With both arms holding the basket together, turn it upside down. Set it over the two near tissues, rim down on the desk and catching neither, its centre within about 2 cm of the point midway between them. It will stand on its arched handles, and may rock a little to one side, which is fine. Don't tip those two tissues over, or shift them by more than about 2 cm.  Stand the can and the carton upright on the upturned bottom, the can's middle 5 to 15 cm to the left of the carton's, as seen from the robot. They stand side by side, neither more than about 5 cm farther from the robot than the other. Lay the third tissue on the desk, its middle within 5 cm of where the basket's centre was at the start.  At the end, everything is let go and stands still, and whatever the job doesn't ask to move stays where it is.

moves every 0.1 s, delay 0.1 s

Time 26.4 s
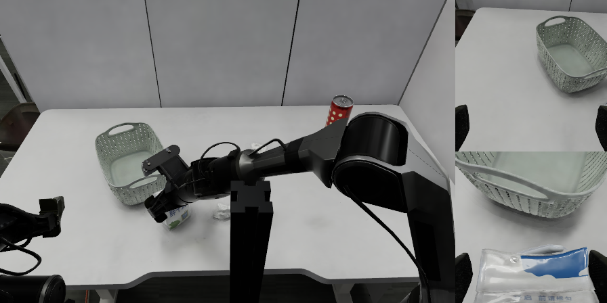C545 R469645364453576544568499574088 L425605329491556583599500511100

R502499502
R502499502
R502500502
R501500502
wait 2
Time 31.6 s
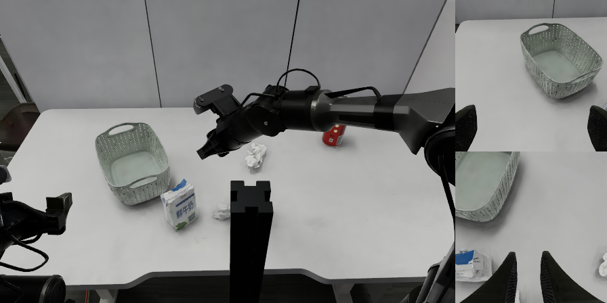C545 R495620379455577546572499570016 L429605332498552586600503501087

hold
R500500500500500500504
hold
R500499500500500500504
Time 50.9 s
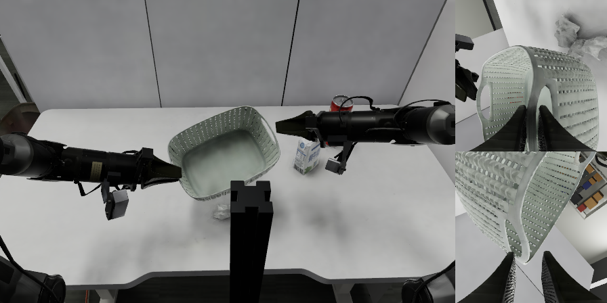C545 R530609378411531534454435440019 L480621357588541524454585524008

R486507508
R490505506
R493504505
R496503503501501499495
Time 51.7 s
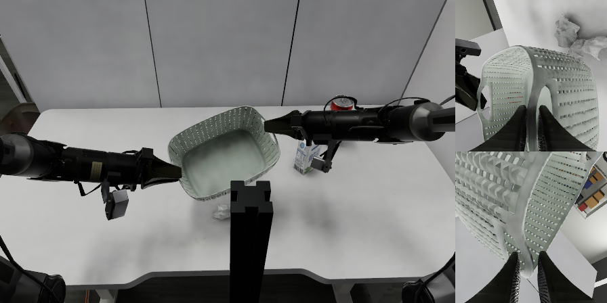C545 R525610381412531535454434441011 L480621357588541524454585524008

R499502499501500498495
R499501499501500499495
R499501499501500499495
R500501499500500499495
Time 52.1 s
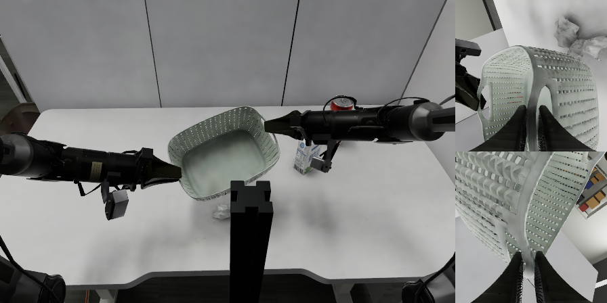C545 R525611381412531535453435441008 L480621357588541524454585524008

R500501499500500499507
hold
hold
hold
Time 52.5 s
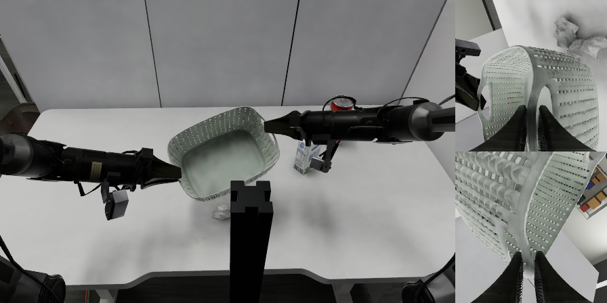C545 R525611381412532535452435441008 L480621357588541524453585524008

hold
R500500496495501501500 L499498501499496498507
R500501494490502502500 L497495501497493497500
R500502491482503504500 L495493501495489496500
R500503489477505506500 L493491503494485494500
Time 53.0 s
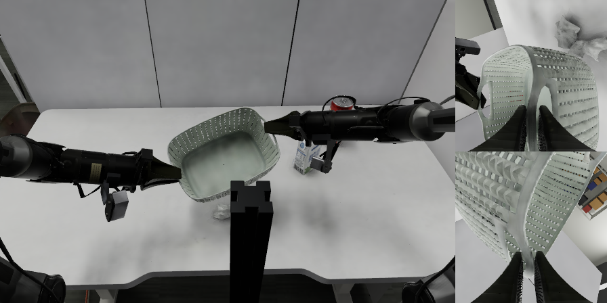C545 R525611380413534535451433444008 L480621356588540525454586522009

R499504486471506509500 L492490506492482493500
R498503484468507511500 L491491508490480493500
R498503482466507513500 L491492508486480493500
R498502481466507514500 L491494508484481493500
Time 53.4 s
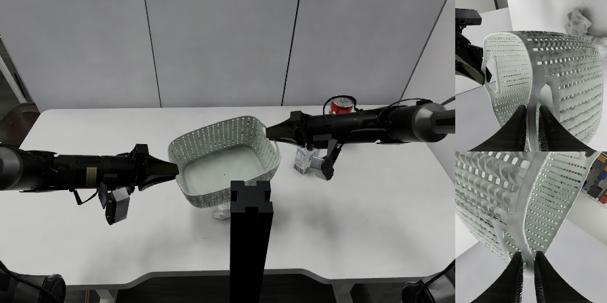C545 R526614377414538533452419468008 L478617356586537535458590508009

R498501481466507515500 L492497508482482492500
R498499482466507516500 L494499508480483492500
R498499483466508516500 L495501507477484491500
R498499484466508516500 L496503507476485490500
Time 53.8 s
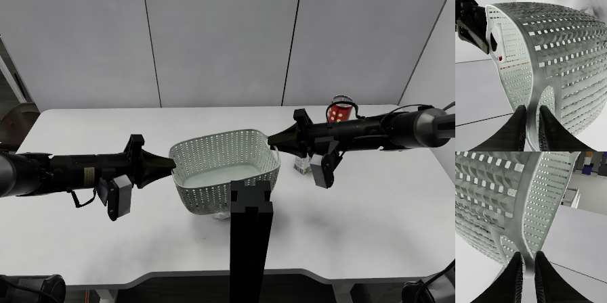C545 R526616373413539530460409503008 L477615357583537542466593485009

R499499485466509515500 L498504507475487488500
R499499486466509515500 L500504507474488487507
R500500487466510515500 L501506508472489486500
R501500488466511515507 L503506507471490485500
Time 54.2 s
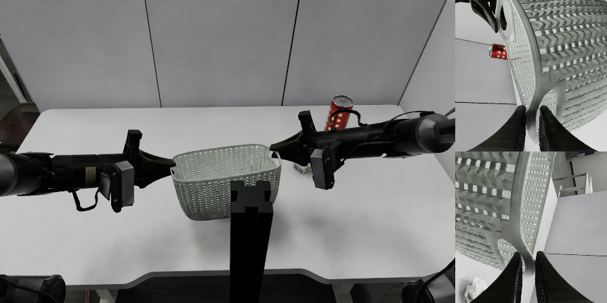C545 R527619370412540527472412538009 L477616358582538542480589458010

R501500489466511515500 L504507505470490484500
R501499490467512514500 L504507505470490484500
R501499491468512514500 L505507505469490485500
R502500491468513513500 L505507505469490486500
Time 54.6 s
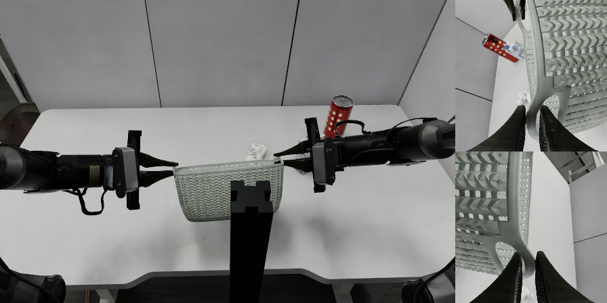C545 R529621367413540527488428569009 L479618359584537538498574432010

R502500492468513513500 L505508504468490487500
R502500493469513513500 L506508503468490487500
R502501494469514513500 L506509503468490488500
R503501494469514512500 L506510503467490489500
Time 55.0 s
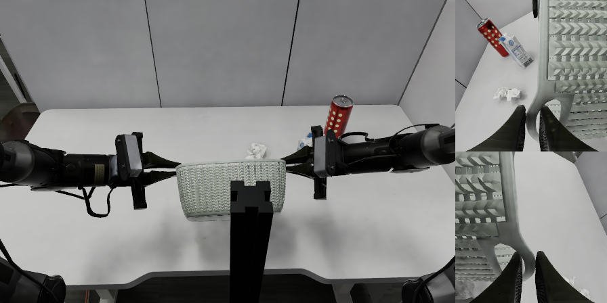C545 R530624365413542527506455589009 L480621361586538535514548413010

R503502494469514512500 L507510503466490490500
R503503495470514512500 L507511502466490490500
R503504494470513512500 L507513502466490492500
R503505494470513511500 L507514501466491493500
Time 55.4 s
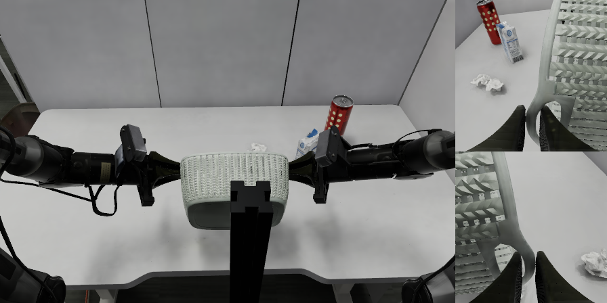C545 R532626364414543528525488596009 L482623362587539531527515405010

R503507495469513511500 L507515501466491493500
R503508494469513511500 L507516500466491494500
R503510494469513511500 L507516499466492494500
R503510493469513512500 L507516499466492495500
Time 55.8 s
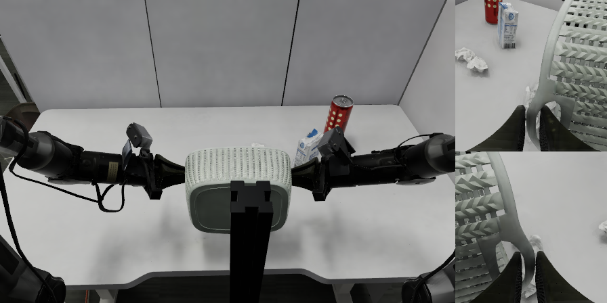C545 R534629363415545527540521589009 L484627363587542525536480409010

R504511494469513512500 L508516499466492495500
R504511494469513512500 L508516499467492495500
R504511494469513512500 L508515500468492495500
R504511494469513512500 L508515500468492495500
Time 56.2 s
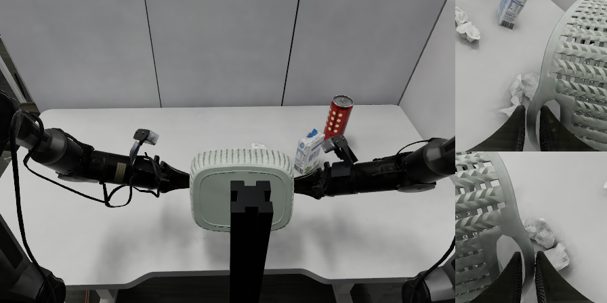C545 R536634362415547526549551571009 L486632364588545517541449425010

R504511494469514513500 L509515500468491495500
R504512495469515513500 L509515499468491495500
R505512495469515512500 L509514500469490495500
R505512497469516512500 L509514500469490495500
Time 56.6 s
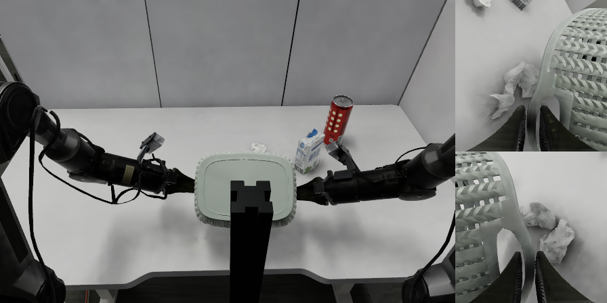C545 R538639360415547523552574543009 L488638365588546511545425451010

R505511497470516512500 L508512501471489496500
R504511497471516511500 L508511502473489497500
R504508500476515509500 L507509502476490498500
R504506501479514508500 L506508502479491498500
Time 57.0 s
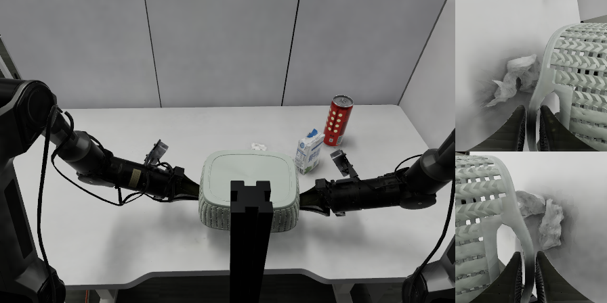C545 R540644359415547522550586511009 L490644365588547506547414480011

R502504501485511507500 L505505502484492499500
R501503501488508505500 L504503502489494499500
R501501501492506504500 L504501502493496499500
R500499501495504504500 L503499502496497499500
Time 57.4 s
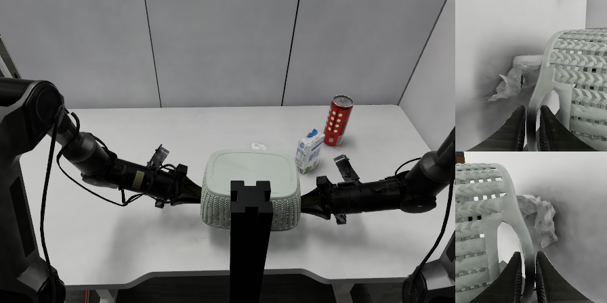C545 R541646359415548522548588494009 L491646365588547505547412496011

R500499501497503503500 L503499502497498499500
R500499501497503503500 L503499501
R499499501497503503500 L502499501
R499499500498502503500 L502499501
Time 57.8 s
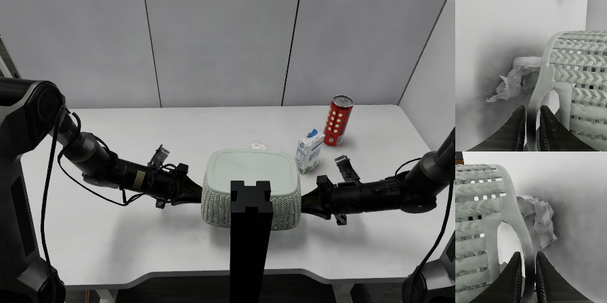C545 R541646359415548523547588491009 L491646365588547505547412498010

R499498500499502503500 L502498500
R499497500 L502499500
R499497500 L501499499
R499498500
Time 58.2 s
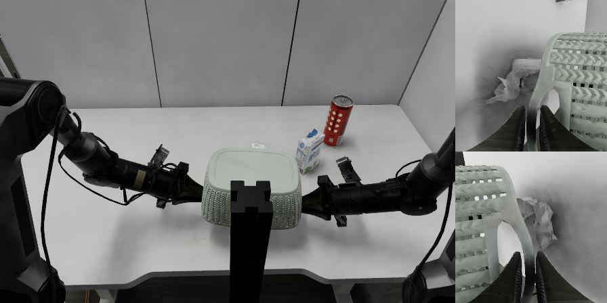C545 R541646360415547524545588488009 L492646366588547505547412500010

R499498500
R499498500
R499498500
R499498500
R498502500 L500503500
R498505501 L499507501
R497510502501499499500 L498512502501501501500
R496514503 L498515504
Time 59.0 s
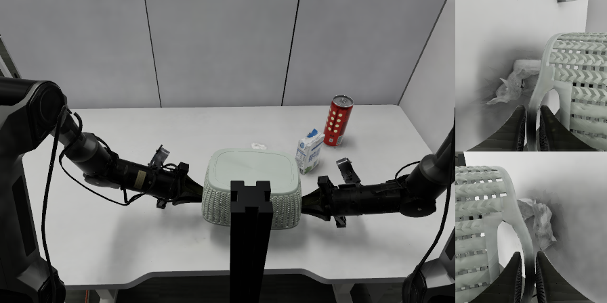C545 R541647360415546525545589487009 L492647366588547505547412501010

R496516504501499497500 L497517504502501502500
R497517504502499496500 L498518503502501503500
R498517503502499495500 L499518502503501504500
R499519502502498494500 L499519501503502505500
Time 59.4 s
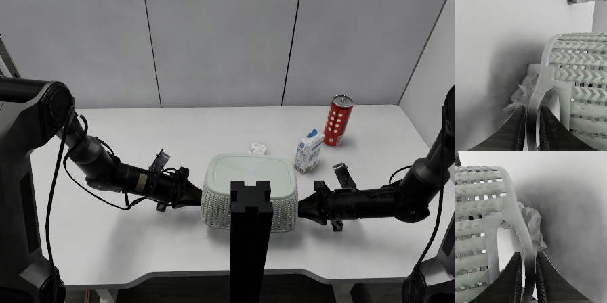C545 R540652360415547525545588486009 L491652367587548506548412500010

R500518501502498493514 L500517499502502505514
R501517501502497493500 L500515498502502505500
R503514501502497492496 L497512499502502505496
R505512501501498492494 L493511502503501506494
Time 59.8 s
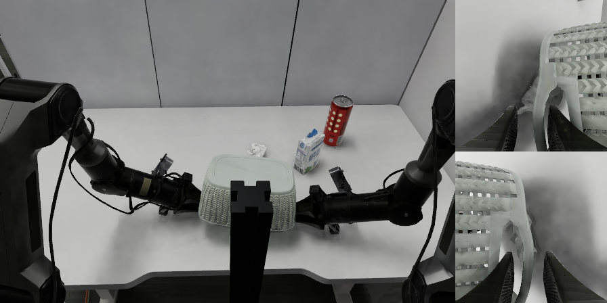C545 R539655360417549525547587487019 L492655367586550505550413499020

R507511501501498491500 L491511503503500508500
R508511501501498490500 L490511503503500509500
R509510501501498490500 L489511503503501509500
R510509502501498490500 L489509503503501509500
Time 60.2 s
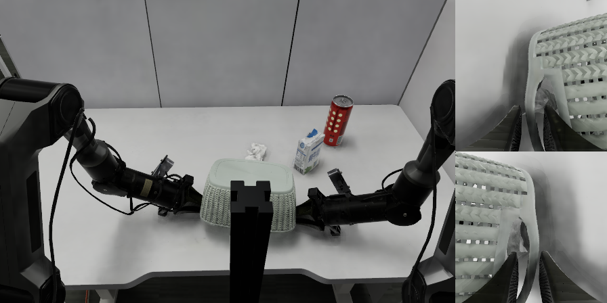C545 R540657360419553525551585487015 L491657367584554505554416499016

R510509501500498490500 L489509503503501509500
R509509501500498490500 L489508504504501509500
R510507501501498490500 L487507504504501508500
R512505501501498491500 L486505504503501508500
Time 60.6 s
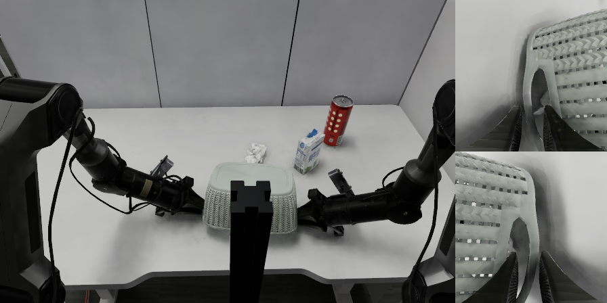C545 R542659360422558524556582485015 L490659367581558505558419498016

R515501500501498492500 L483501505503501507500
R517498499501498494500 L480498506503500506500
R517498500501498494500 L480498506503500505500
R515500500501498494500 L482499506503500504500
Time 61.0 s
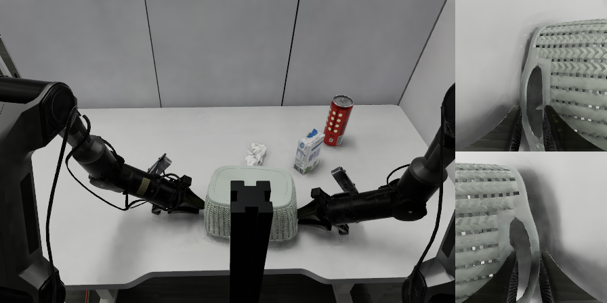C545 R544658360423560524558580486015 L488658367579561504561421497016

R511502501501498495500 L486502504502500504500
R509504502501499495500 L489503504502500503500
R508504503502499495500 L491503503502500503500
R508504503502499495500 L492502503502500503500
